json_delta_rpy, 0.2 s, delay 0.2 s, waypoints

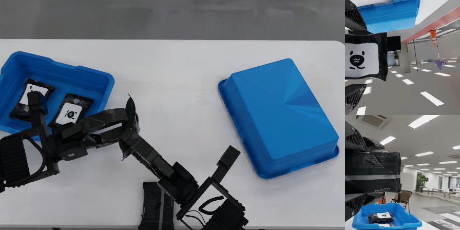R 395 85 227, 62 78 10, 14 1 -99, 72. L 433 78 233, 40 -92 5, -15 -1 99, 93. Camera 129 -21 845, 46 2 -89, 5 -100 0

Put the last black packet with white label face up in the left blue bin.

{"right": {"position": {"x": 0.7, "y": 1.0, "z": 1.0}, "rotation": {"roll": -0.1, "pitch": -0.1, "yaw": 0.0}, "grip": 0.31}, "left": {"position": {"x": -0.6, "y": -1.7, "z": -0.7}, "rotation": {"roll": -0.3, "pitch": 0.1, "yaw": 0.1}, "grip": 0.49}}
